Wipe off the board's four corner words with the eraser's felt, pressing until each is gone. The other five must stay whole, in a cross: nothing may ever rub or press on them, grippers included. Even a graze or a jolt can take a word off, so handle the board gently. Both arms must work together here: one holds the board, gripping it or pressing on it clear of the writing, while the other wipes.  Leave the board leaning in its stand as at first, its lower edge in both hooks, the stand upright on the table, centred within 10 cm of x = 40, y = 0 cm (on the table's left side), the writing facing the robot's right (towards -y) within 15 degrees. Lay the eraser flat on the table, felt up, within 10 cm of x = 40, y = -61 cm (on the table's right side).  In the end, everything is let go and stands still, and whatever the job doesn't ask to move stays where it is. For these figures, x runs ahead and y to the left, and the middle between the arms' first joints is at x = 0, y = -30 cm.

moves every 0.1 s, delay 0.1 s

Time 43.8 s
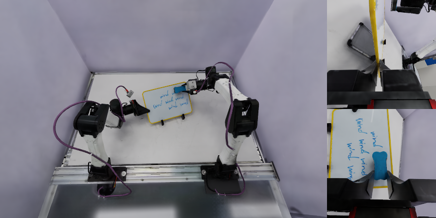C558 R529667392410541514483438577033 L478689368593506537528422444006

R498498500
R498498500
R498498500
R498499500
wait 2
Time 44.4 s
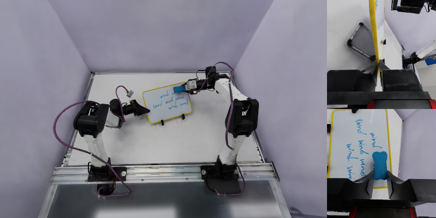C558 R528666392409540513483437576033 L478689368593506537528422444006

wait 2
R499503502
R498505505
R497510510
R496514514
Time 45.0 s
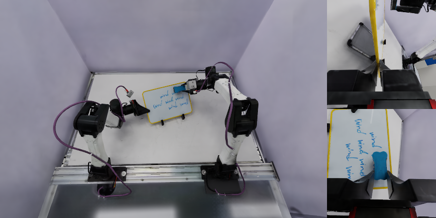C558 R528667393409540513484437576033 L478689368593506537528422444006

R496513513
R495511511
R496505508
R497502507
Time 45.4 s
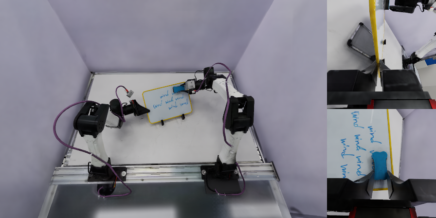C558 R528672397409539513484437576033 L478689368593506537528422444006

R500500506
R502501505
R507501505
R512503505
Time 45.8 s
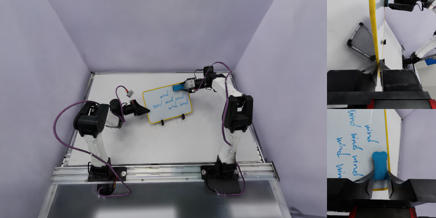C558 R527671399409538513484436575033 L478688368593506537528422444006

R509504502
R507505499
R500507496
R493507493498501498490
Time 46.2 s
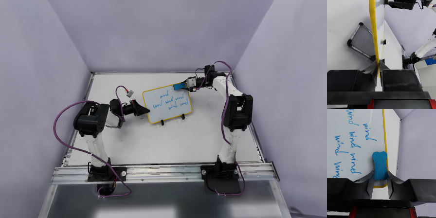C558 R529670401408538513484435575033 L478688368593506537528422444006

R493507493498501498490
R495508493498501498490
R500507494497501497490
R505506496496501496490
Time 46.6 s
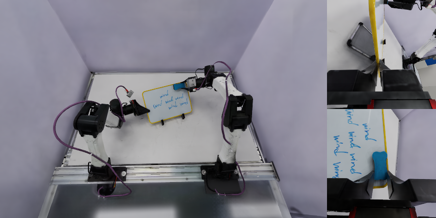C558 R528670401408536514485434573033 L478688368593506537528422444006

R509503496496501496490
R512499498496501496490
R512491496497501497490
R511486494496502497490
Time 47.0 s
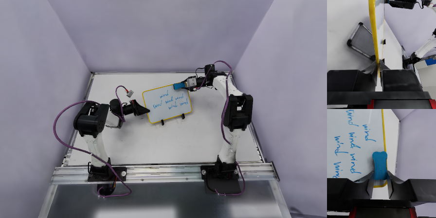C558 R529669401408537513484434573033 L478688368593506537528422444006

R508481490496501497490
R505475488496501497490
R505473486497501498490
R505473483497501498490
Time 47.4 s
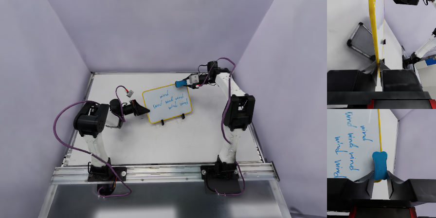C558 R531663401408537513484435574033 L478688368593506537528422444006

R508487473497502499490
R511493465498503500490
R515504458499504501490
R515512460500504502490
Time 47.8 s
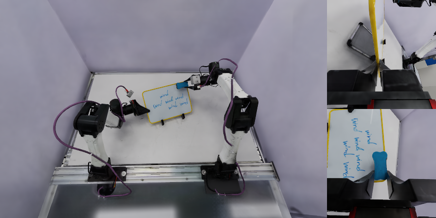C558 R533663395408538513485438577033 L478688368593506537528422444006

R512514468502504502490
R511517470501504503490
R510518469502504503490
R510515471502504503490
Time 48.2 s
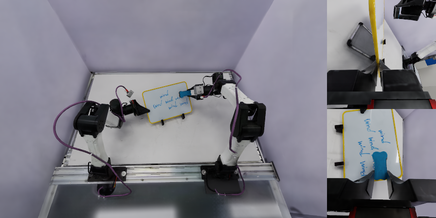C558 R537670384408537515488439578033 L478688368593506537528422444006

R509513473502503503490
R508511478502503503490
R507512480501503503490
R505510481500502502490
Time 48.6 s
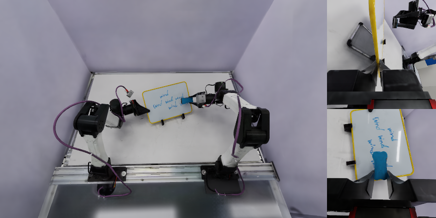C558 R540677376408535518492438578033 L478688368593506537528422444006

R502508488
R500506494
R500507496
R500509496499501501490
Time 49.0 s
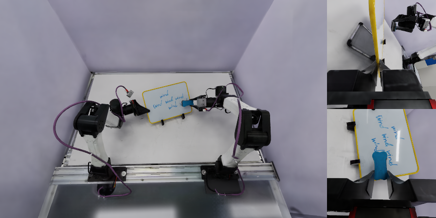C558 R541680375408534520494437577033 L478688368593506537528422444006

R499511495
R499514495496502501490
R498515497496501501490
R499516497495501501490
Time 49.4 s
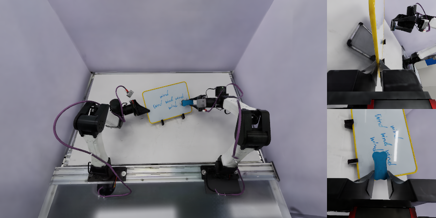C558 R541680376408533521494434575033 L478688368593506537528422444006

R499514496495501501490
R500510494495501501490
R499507493495501501490
R499508492494501500490
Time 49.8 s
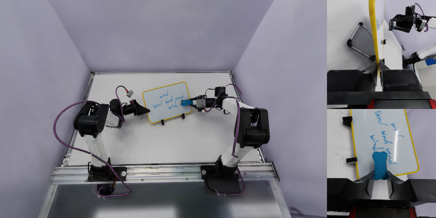C558 R541682377408532522495434575033 L478688368593506537528422444006

R499508491494501500490
R500507492495501500490
R500505494496501500490
R500501497
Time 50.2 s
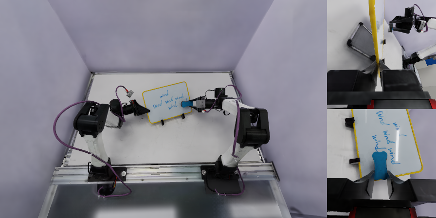C558 R541684375408533521496437578033 L478688368593506537528422444006

hold
hold
hold
R500498500
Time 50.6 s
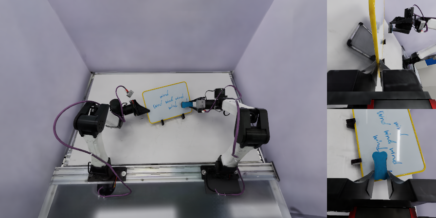C558 R541684375408533521496439579033 L478688368593506537528422444006

hold
hold
hold
hold
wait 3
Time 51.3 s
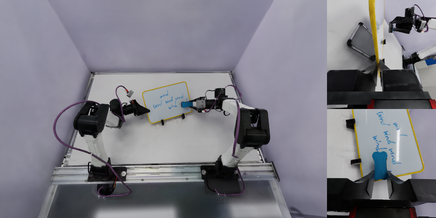C558 R541684375408533521496438578033 L478688368593506537528422444006

hold
R499504503
R499506506
R497511510
R496516515500499499490
R495520516
R495519517
R496511516
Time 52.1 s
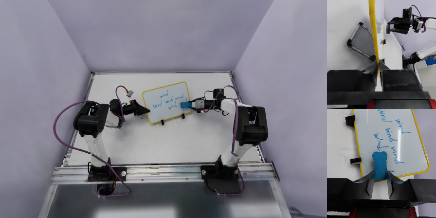C558 R540688376408533520496440580033 L478688368593506537528422444006

R497506516503500500490
R498505512
R499507508
R500511502
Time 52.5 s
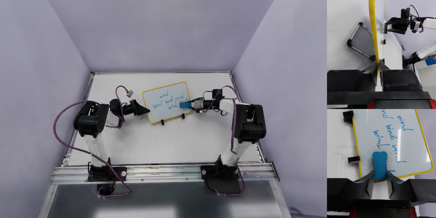C558 R540690378408533521496438579033 L478688368593506537528422444006

R502515496
R501515495
R501512497
R500503507
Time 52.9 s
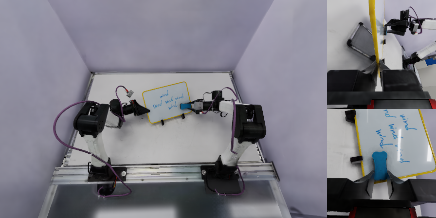C558 R540692376408533520496439579033 L478688368593506537528422444006

R499498512
R498496514
R497495515
R499501509
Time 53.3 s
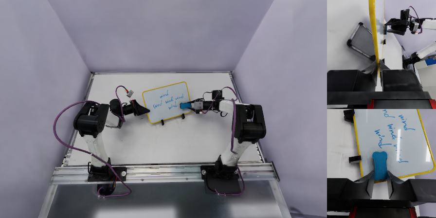C558 R540690378408533521496437578033 L478688368593506537528422444006

R500509501
R502514494
R503517488
R505513482
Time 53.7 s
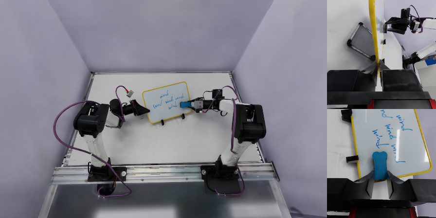C558 R540690378408533521496438578033 L478688368593506537528422444006

R508504481
R510493481
R510487481503499500490
R508488484
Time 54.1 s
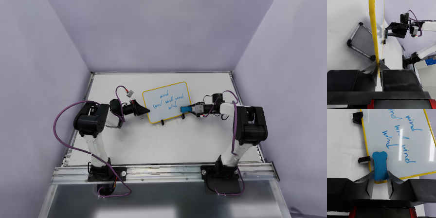C558 R541693371408534520495439579033 L478688368593506537528422444006

R506491484
R505495485
R505496485
R504494487
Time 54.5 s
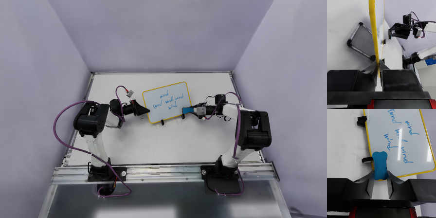C558 R543690367408535520494438578033 L478688368593506537528422444006

R504494488
R503494489
R503494489
R503495490
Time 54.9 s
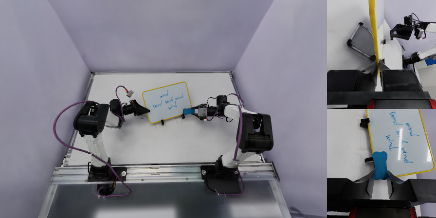C558 R544689364409535520494438578033 L478688368593506537528422444006

R502496493
R501497496500499503490
R500498497500499503490
R500497497500499503490
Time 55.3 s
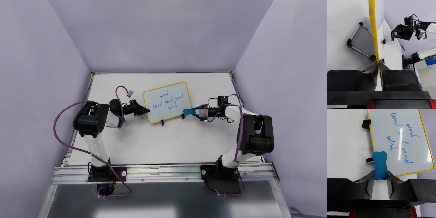C558 R544688363409536520493438578033 L478688368593506537528422444006

R500497497500499503490
R500497498
R500498499
hold
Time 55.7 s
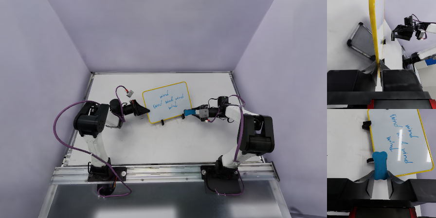C558 R544687362408534520494438578033 L478688368593506537528422444006

hold
hold
hold
hold
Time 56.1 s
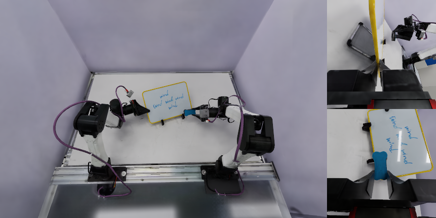C558 R544687362408533519494438578033 L478688368593506537528422444006

R502501501499501498490 L500500500500500500507
R503500502499502496490
R508500503497504492490
R512499504496506488490
R518497506494509482490 L500500500500500500509
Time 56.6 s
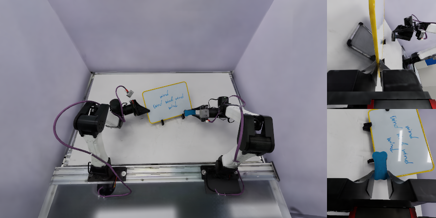C558 R545688362408535519494439579033 L478688368593506537528422444006

R522494509493511477490
R526495510492512474490 L500500500500500500514
R528498508490513473490
R527501505488513473490
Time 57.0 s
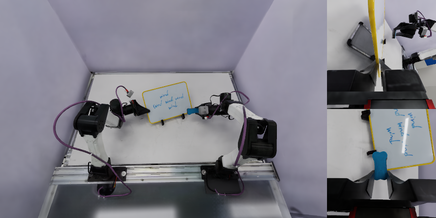C558 R550685364417550525491444582033 L478689368593506537528422444014

R526502503488513473490 L500499500501500500490
R526500503488513472490 L500499500501500500522
R527498504489513472490 L500499500501500500525
R528497504490513472490 L497499499501500500524
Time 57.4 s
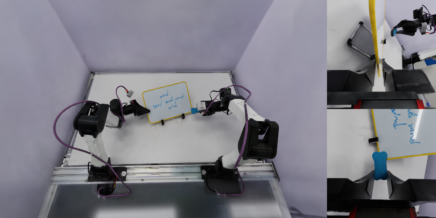C558 R556685365433569525488456589033 L478689368593507537528422444029

R529498504490514472490 L494499498
R530500503489514471490 L487498494
R531501503488514471490 L480498490
R531502503488514471490 L477496484500498503500
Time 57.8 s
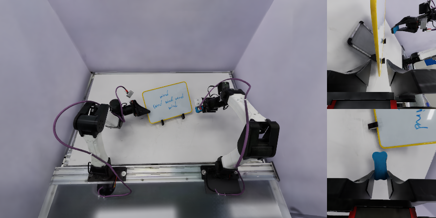C558 R562683366452584525487466593033 L476690367592507538528421445042

R532501502489514471490 L478493479501496506500
R532499502490514471490 L488492473500493510500
R532497502490514470490 L494495470498489514500
R532496503491514470490 L499503470494484517500
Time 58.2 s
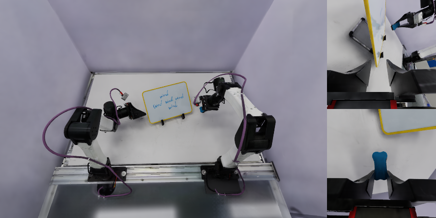C558 R569683367474595519491479597033 L471686361590511543535423446042

R532495503491514470490 L502509469491481520500
R533494502491514470490 L505514468489480522500
R533492502491514470490 L502519469487477523500
R532491502492513470490 L500523475486475524500
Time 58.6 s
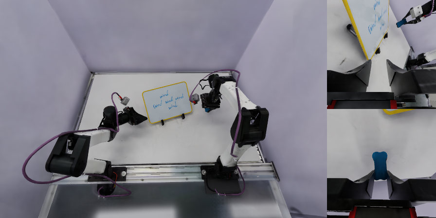C558 R576682369498599510497490599033 L473682350580524554554431452042

R531490501492513469490 L499527479485473524500
R529490500493511471490 L501530489484472525500
R527489500494510473490 L504528497485471525500
R523489499495508477490 L508518509488469524500
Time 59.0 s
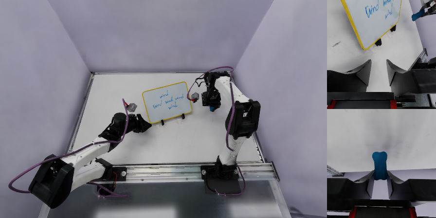C558 R582682370519598500506498600033 L479686340564546562574441467042

R518489500497506480490 L511508517492469523500
R513490500499503485490 L511506519494468523500
R509491500500502488490 L511506519494468523500
R507491502501501490490 L511506516495469523500
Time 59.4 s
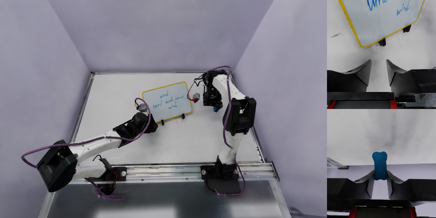C558 R586681369529596494512502599033 L487689342538564567590459488042

R505492503501500491490 L511505514496470523500
R505492504502500491490 L508505510496472522500
R504494504501499492490 L504505508497474520500
R505496502501500494490 L499504505498477518500
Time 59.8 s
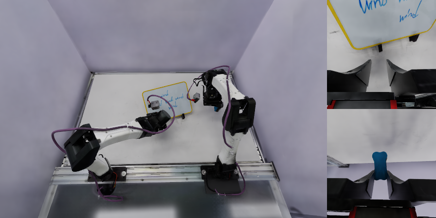C558 R586680370533594494513501599033 L496691345510572568597477510042

R504497502500500496490 L491503503499483514500
R503498501 L491502502500486513500
L492501502500488512500
L499500503501489511500
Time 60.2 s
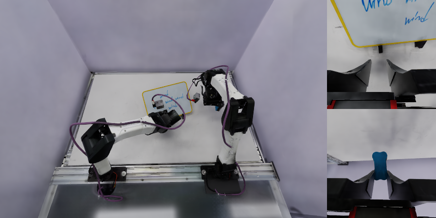C558 R587679370537593495513501599033 L498692346492575566596489524042

L501501502501490511500
L498501501501491510500
L498499502502491510500
L497499503502491510500
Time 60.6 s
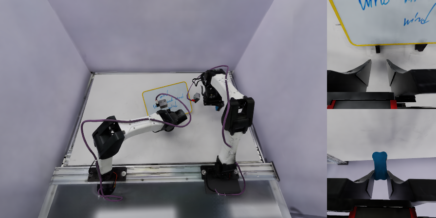C558 R587679370538593495513501599033 L500692347484576563595495530042

L497499503502493509500
L494499502503495508500
L492499501503497507500
L493498501503497506500
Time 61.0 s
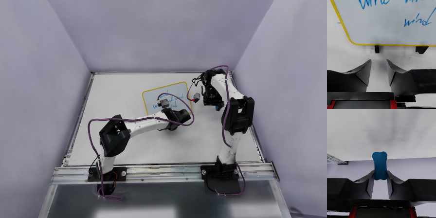C558 R587679370538593495513501599033 L501693347478576562594499535042

L495497502504498505500
L496497502504498504500
L497498503503498504500
L498499503502499503500
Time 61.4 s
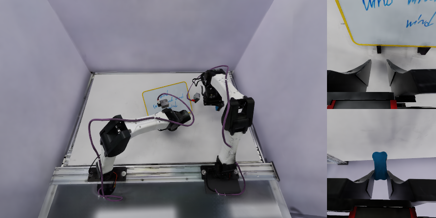C558 R587679370538593495513501599033 L500692347476574562593501536042

L498500502
L498500500
hold
hold
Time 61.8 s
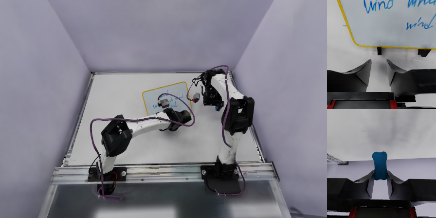C558 R587679370537593495513501599033 L500692348473572564593502537042

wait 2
L500504500498500498500
L500507500496500498500
L500515502491499496500
L500523503486498493500
L500530504483498492500
L500532506483498492500
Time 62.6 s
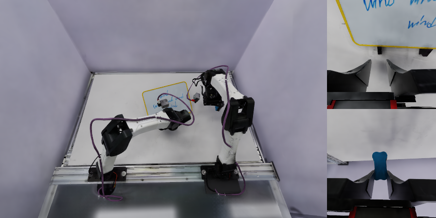C558 R587679370537593495513501599033 L499694348474576560593502538042

L502527504486500494500
L504523502489502494500
L504519502492502495500
L502517504494502496500
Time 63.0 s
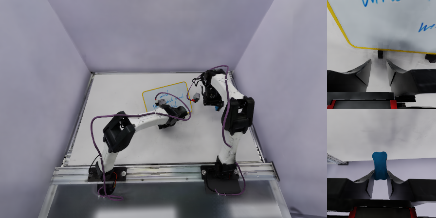C558 R587679370537593495513501599033 L499700349475582551592503540042

L499518505495501497500
L497519505495501498500
L496520504495501499500
L497519503495501499500
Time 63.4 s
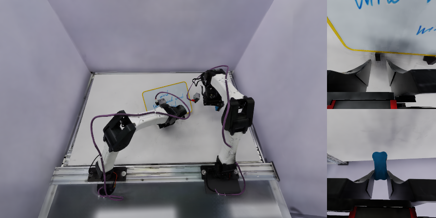C558 R587679370537593495513501599033 L499701351477583551592501540042

L497518502495501499500
L497515500495501499500
L497513499495501498500
L497512499495501498500
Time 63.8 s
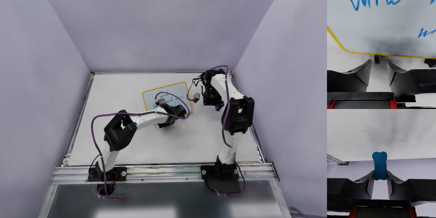C558 R587679370537593495513501599033 L499703352477583551592501539042

L497512499495501499500
L497511499495501499500
L498510499496501499500
L499508498497501499500
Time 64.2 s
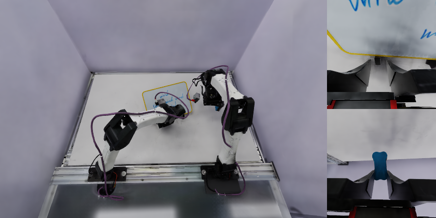C558 R587679370537593495513501599033 L498705352478584549592502539042

L500505498
hold
hold
hold
